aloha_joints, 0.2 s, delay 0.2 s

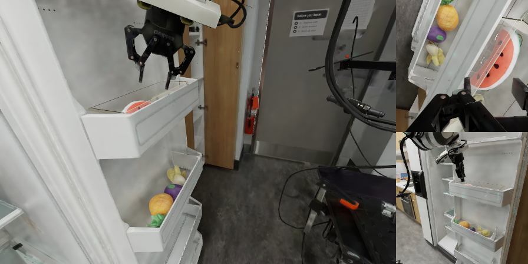R joints 0 3 4 -115 -4 141 66, 663 40 453, 38 -1 -92, 80 51 33, 55. Camera 414 370 521, 36 -82 -45, -92 -38 -3
[-0.007, 0.052, 0.074, -2.009, -0.066, 2.468, 1.154, 0.62]

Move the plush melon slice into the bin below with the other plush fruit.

[-0.013, 0.066, 0.081, -1.982, -0.098, 2.461, 1.199, 0.62]
